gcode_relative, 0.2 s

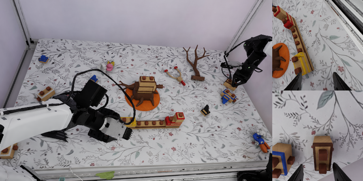R 467 -478 49, -3 3 -100, 71 -70 -4, 53. L 184 148 85, 3 -68 -74, -82 40 -40, 53. Camera -122 206 699, 62 -18 -77, -10 -98 15

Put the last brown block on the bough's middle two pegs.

T1 G91 G1 X-0.2 Y0.5 Z0.2 A0.1 B0.2 C0.2 S53.4
T2 G91 G1 X0.0 Y0.0 Z0.0 A0.0 B0.0 C0.0 S53.1
